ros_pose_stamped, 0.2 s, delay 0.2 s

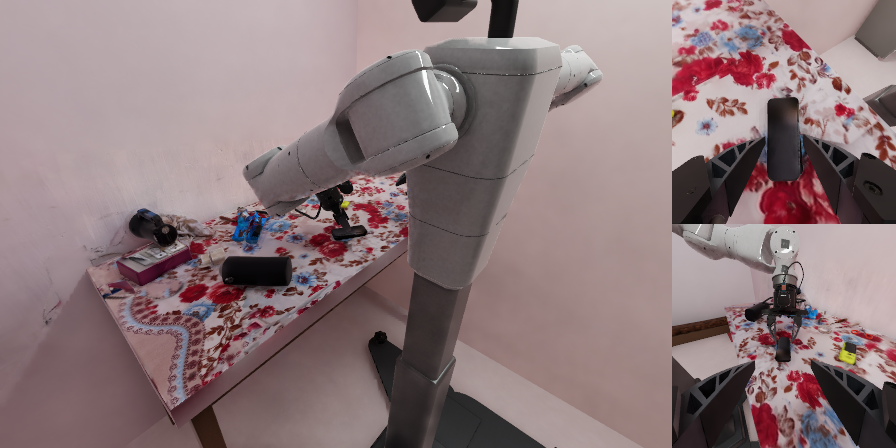R 269 -293 140, 46 80 -37, 87 -50 0, 69. L 371 -123 41, -25 -37 -89, -83 55 0, 58. Camera -222 554 579, 59 -63 -51, -73 -68 -1
right_pose: {position: {x: 0.2687, y: -0.2930, z: 0.1396}, orientation: {x: -0.716, y: -0.416, z: -0.486, w: 0.279}}
right_gripper: {position: 0.0694}
left_pose: {position: {x: 0.3712, y: -0.1232, z: 0.0407}, orientation: {x: 0.460, y: -0.858, z: 0.109, w: 0.202}}
left_gripper: {position: 0.0578}

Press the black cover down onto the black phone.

right_pose: {position: {x: 0.2686, y: -0.2929, z: 0.1397}, orientation: {x: -0.716, y: -0.416, z: -0.486, w: 0.279}}
right_gripper: {position: 0.0705}
left_pose: {position: {x: 0.3714, y: -0.1231, z: 0.0388}, orientation: {x: 0.460, y: -0.858, z: 0.109, w: 0.202}}
left_gripper: {position: 0.0000}
